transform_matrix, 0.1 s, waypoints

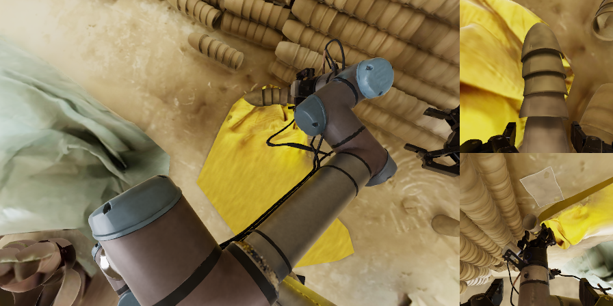R 563 -375 249, 32 84 -43, -93 36 1, 87. L 669 -125 46, 13 34 -93, 97 14 19, 66. Camera 421 -11 754, 4 9 -100, 16 -98 -8
right matrix: -0.163 -0.932 0.323 0.563 -0.399 0.362 0.842 -0.375 -0.902 0.009 -0.431 0.249; gripper: 0.087
left matrix: -0.199 0.971 0.132 0.669 0.929 0.144 0.342 -0.125 0.313 0.190 -0.930 0.046; gripper: 0.066

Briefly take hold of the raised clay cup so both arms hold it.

right matrix: -0.160 -0.933 0.322 0.562 -0.401 0.359 0.842 -0.375 -0.902 0.006 -0.432 0.248
left matrix: -0.201 0.972 0.123 0.670 0.928 0.149 0.343 -0.123 0.315 0.183 -0.931 0.032; gripper: 0.067
